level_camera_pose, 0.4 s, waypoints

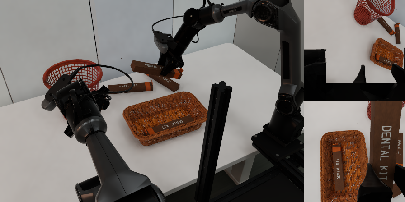R 34 622 937, -51 85 -11, -31 -6 95, 35. L -159 547 609, -5 76 64, 62 -49 62, 53. Camera 829, 0 63 77, 100 0 0
R509655484449585489469494595035 L460637402495576564562451562053

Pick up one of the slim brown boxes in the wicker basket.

R505642490432573496474481595031 L462636411509578562540440570051
